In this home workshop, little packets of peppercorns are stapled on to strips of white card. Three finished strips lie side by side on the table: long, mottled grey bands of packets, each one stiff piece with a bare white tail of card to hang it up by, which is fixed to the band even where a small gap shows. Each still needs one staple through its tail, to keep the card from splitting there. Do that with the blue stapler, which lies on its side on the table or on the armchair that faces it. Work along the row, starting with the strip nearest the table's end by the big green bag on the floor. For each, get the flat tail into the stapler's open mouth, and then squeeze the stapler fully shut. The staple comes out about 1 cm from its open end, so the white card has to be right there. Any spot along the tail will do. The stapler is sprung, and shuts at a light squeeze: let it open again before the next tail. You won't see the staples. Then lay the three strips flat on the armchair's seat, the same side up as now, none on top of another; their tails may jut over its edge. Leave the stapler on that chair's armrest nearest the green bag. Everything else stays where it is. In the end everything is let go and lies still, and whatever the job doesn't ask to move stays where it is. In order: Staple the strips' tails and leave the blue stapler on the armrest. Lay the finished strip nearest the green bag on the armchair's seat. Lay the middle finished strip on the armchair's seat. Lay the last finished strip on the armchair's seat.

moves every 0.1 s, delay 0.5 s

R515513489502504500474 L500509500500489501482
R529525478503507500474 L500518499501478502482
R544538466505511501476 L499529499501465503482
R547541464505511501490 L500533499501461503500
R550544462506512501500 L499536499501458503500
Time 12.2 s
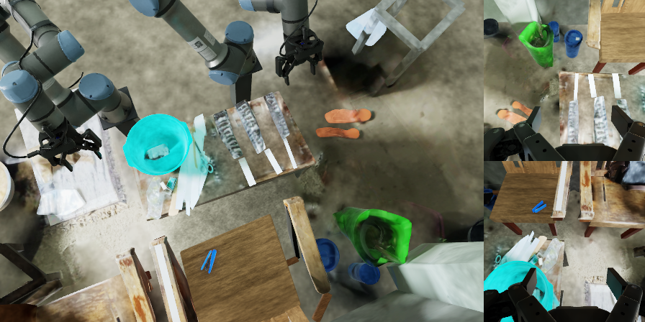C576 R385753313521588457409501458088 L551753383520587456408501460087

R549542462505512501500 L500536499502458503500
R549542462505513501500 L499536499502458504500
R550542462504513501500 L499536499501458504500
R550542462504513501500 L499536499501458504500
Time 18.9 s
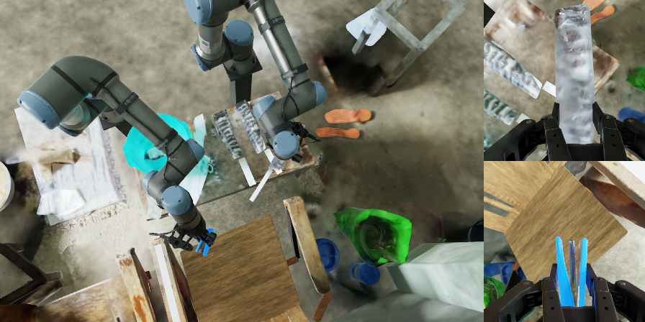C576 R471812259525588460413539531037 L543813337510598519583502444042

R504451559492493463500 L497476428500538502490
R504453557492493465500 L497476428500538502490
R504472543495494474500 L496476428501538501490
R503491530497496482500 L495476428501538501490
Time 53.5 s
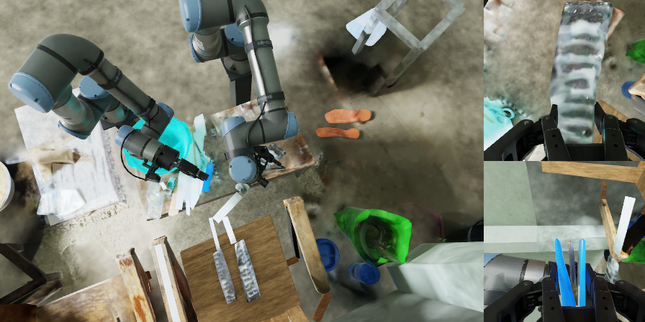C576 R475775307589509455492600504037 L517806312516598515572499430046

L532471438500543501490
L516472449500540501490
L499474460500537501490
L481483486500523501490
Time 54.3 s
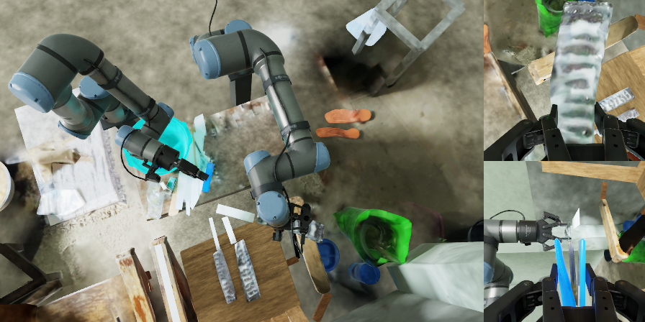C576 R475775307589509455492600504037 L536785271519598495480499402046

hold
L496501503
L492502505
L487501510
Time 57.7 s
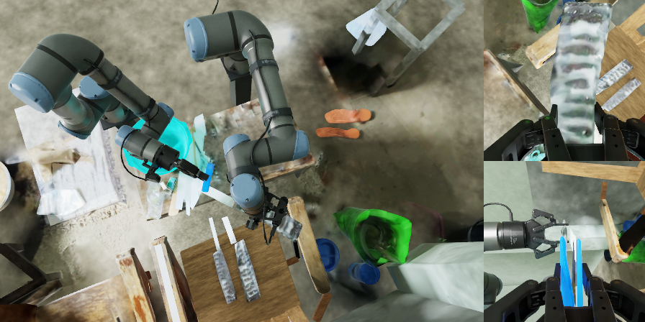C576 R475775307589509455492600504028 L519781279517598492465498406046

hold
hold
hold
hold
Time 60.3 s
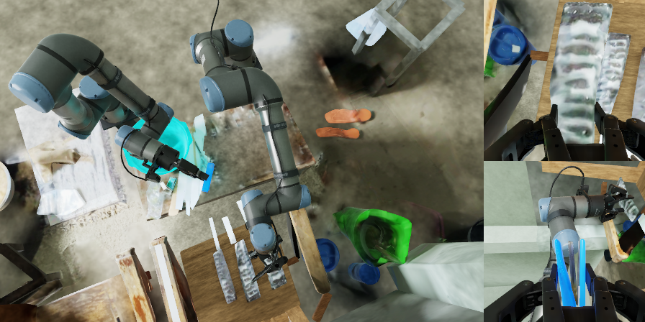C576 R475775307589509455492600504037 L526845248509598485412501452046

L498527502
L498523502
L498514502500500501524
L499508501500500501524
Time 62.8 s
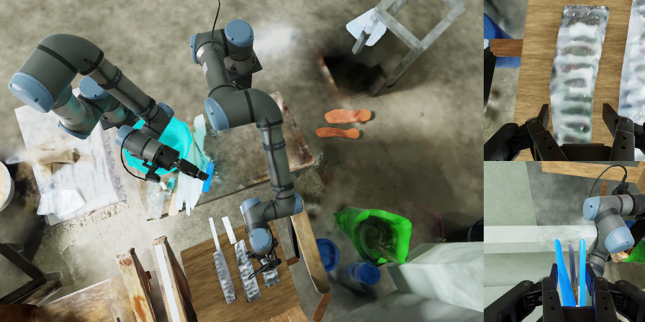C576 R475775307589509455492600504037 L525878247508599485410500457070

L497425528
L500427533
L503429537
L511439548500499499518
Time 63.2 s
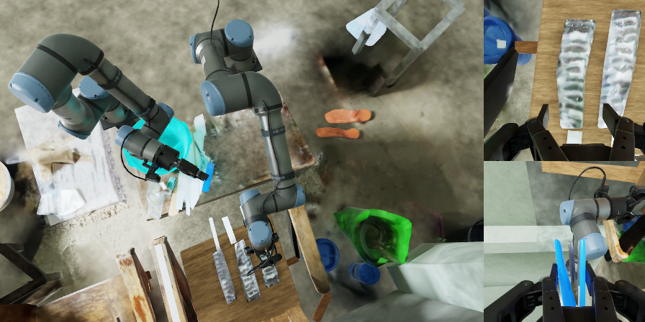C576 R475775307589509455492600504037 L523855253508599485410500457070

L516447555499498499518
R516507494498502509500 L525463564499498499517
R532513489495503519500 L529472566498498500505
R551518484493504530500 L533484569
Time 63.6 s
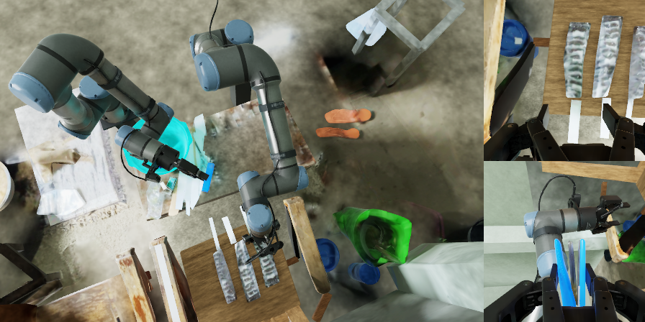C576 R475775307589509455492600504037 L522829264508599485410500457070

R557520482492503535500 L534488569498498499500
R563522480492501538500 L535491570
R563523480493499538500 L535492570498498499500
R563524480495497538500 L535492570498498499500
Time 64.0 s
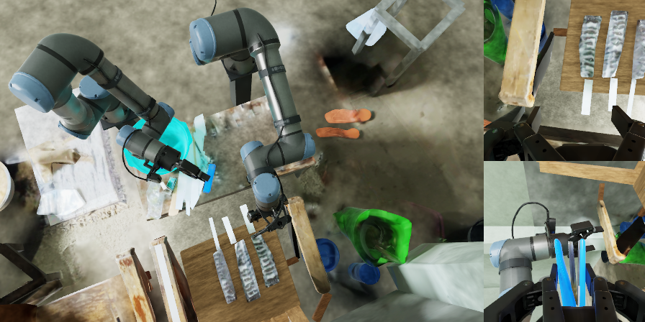C576 R480778305587517453481598502037 L530811287509598484411501455088

R562524481497495539500 L534492570498497499500
R562524480499493539500 L534492570
R563525480500492539500 L534492570499498499500
R563528480502491536500 L535493570499498499500
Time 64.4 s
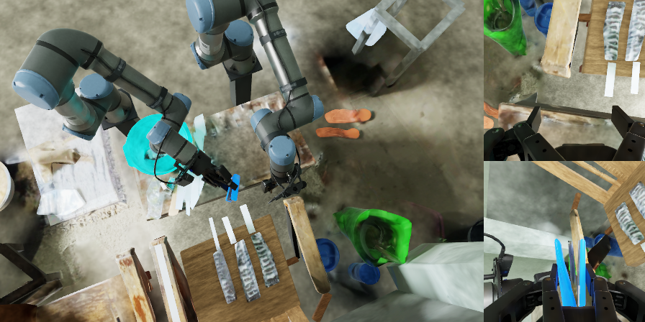C576 R499785299573546449444583495037 L541809310510598483412500453088

R563532480504490535500 L534492570498498499500
R560539479505491528500 L535493570498498499500
R557544478504493523500 L534493570
R548551479503496514500 L534493570499498499500
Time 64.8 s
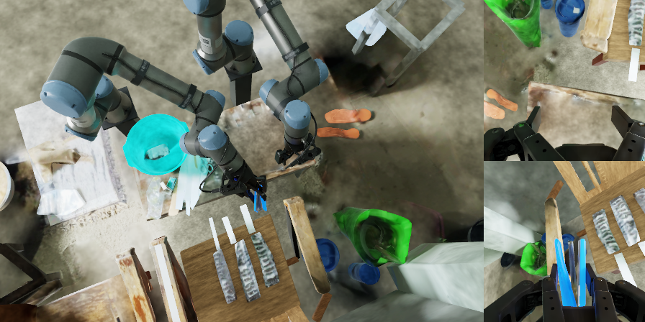C576 R522794291546574451412546487037 L553806335511598482413500450088

R542554479502497509500 L534493570499498499500
R529546483501499503500 L531494565499497499500
R522536488 L529494560
R510519494 L517496535
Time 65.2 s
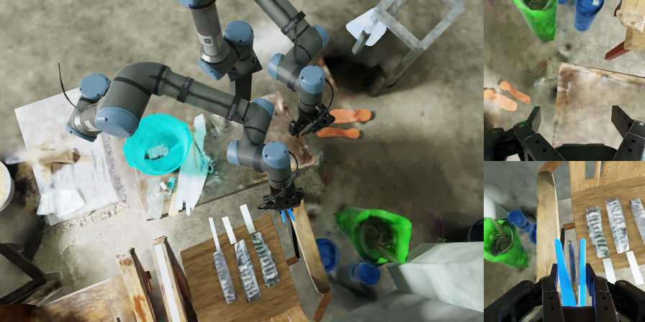C576 R547808283515590459403505477037 L568804364513597480415500448088

R504509497 L507498515
hold
hold
hold
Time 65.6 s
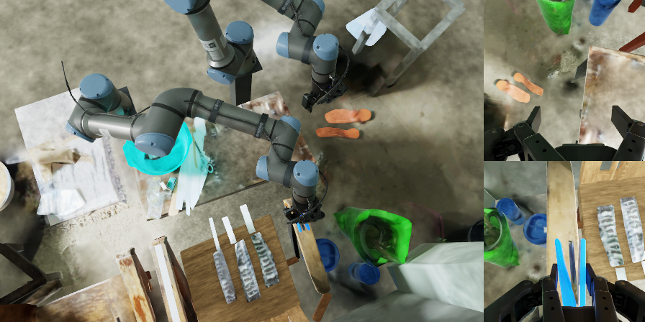C576 R559823277509591460403499474037 L578802386514597479416500446088

hold
R501508501
R502516502
R502519502
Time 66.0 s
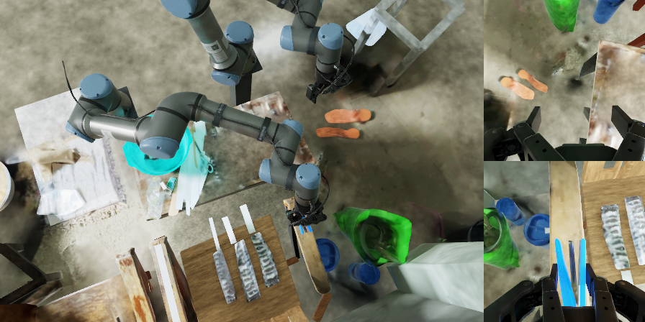C576 R561826276509591460403499475037 L581801392514597479416500446088

R501517502
R501510502500500501524
R501505502500500501524
R501501501500500501523
R501500501500500500511
hold
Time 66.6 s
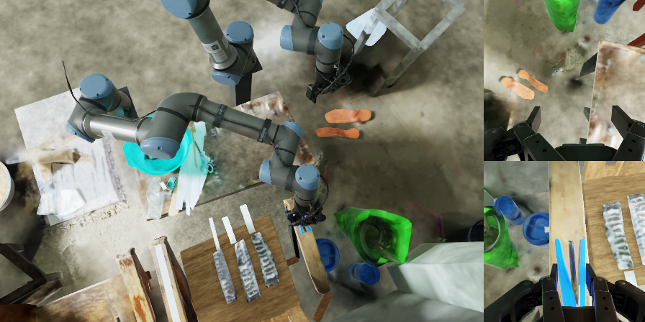C576 R561830276509591460403499475037 L581801392514597479416500446088

hold
hold
hold
hold
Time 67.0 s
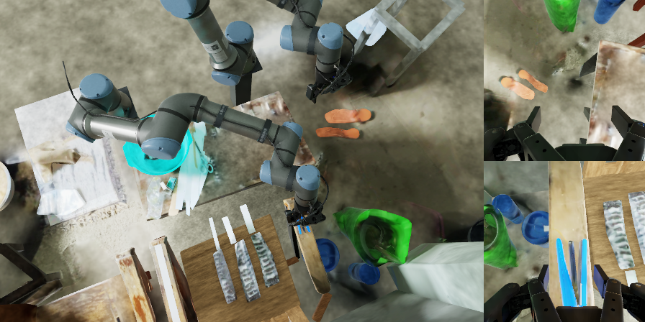C576 R561832276508592461403498475060 L581801392514597479416500446088

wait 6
R498489505
R497478510
R489458517
R482446520
R470442522
R464445520
R467456516
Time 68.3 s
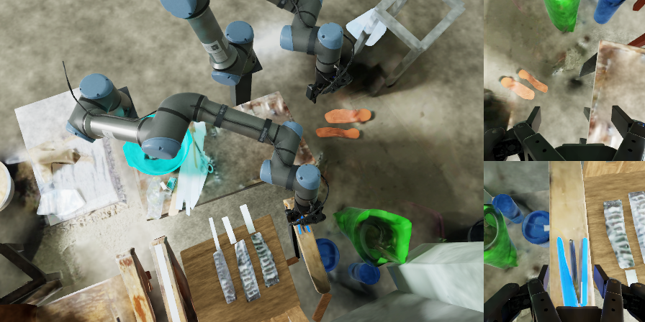C576 R561831278508592461403498475060 L581801392514597479416500446088

R475463512
R487481506
R494490503
R499498500
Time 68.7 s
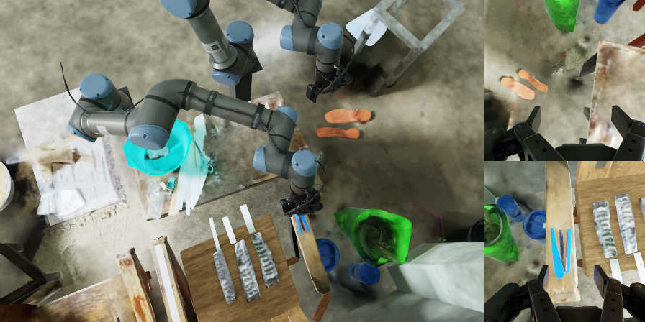C576 R553814285508592461403497475060 L581801392514597479416500446088

R500497500
R500497500
R500497500
R500497500
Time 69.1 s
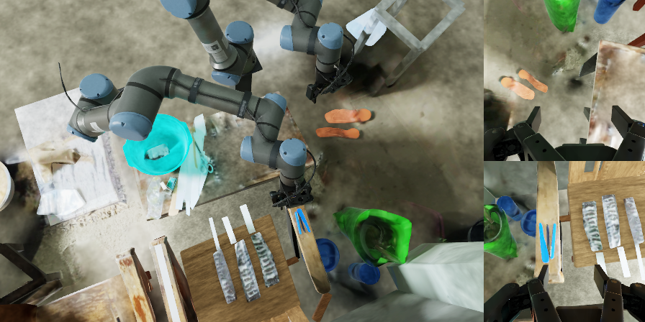C576 R545803289508592461403498475060 L581801392514597479416500446088

hold
hold
hold
hold
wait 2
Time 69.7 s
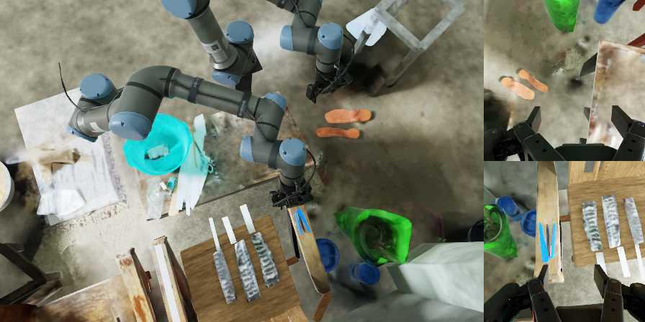C576 R545803289508592461403498475060 L581801392514597479416500446088

hold
hold
hold
hold
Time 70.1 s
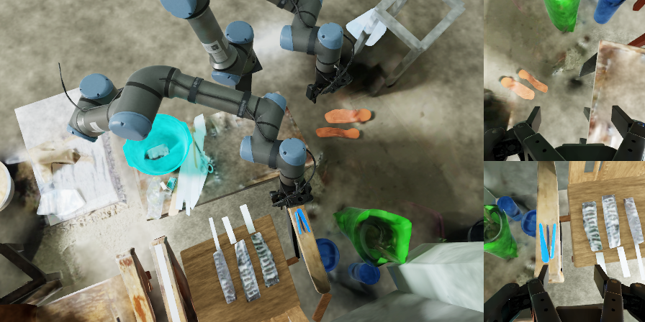C576 R545802289508591461403498475060 L581801392514597479416500446088

hold
hold
hold
hold
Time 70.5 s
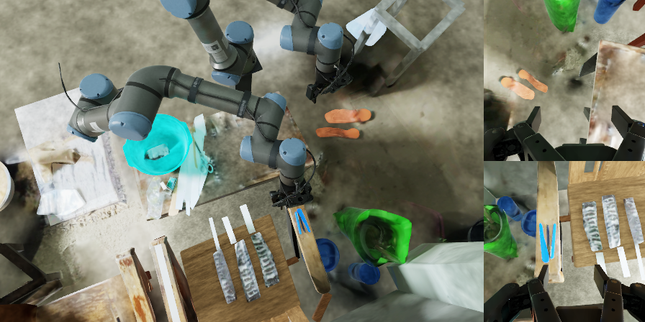C576 R545802289508591461403498475060 L581801392514597479416500446088

done
